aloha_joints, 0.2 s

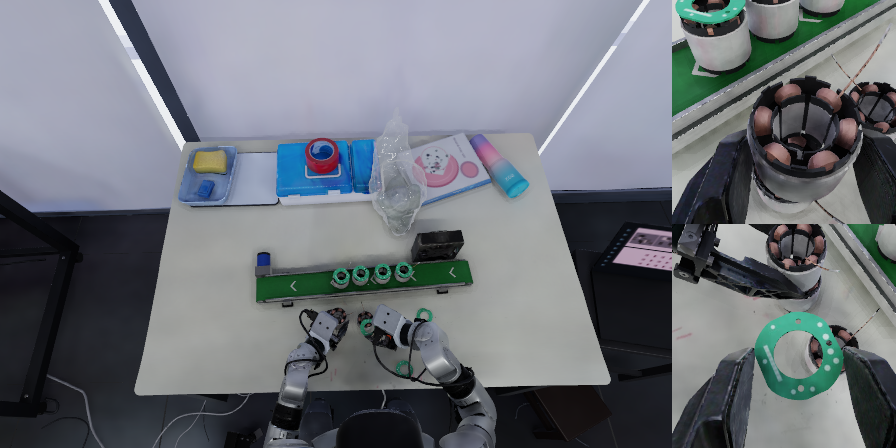R joints -31 -28 21 -30 3 73 51, 271 -20 119, 29 67 -69, 91 -41 -1, 42. L joints -5 13 -10 -18 0 38 -26, 309 62 68, 73 -51 -45, -57 -82 2, 44. Camera 51 51 1084, 46 1 -89, 0 -100 -2
[-0.085, 0.230, -0.180, -0.319, -0.004, 0.662, -0.455, 0.55, -0.540, -0.482, 0.374, -0.515, 0.055, 1.275, 0.891, 0.53]

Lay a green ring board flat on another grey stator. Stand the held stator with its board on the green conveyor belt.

[-0.089, 0.232, -0.169, -0.324, -0.011, 0.650, -0.460, 0.41, -0.703, -0.377, 0.437, -0.401, 0.042, 1.363, 0.854, 0.40]
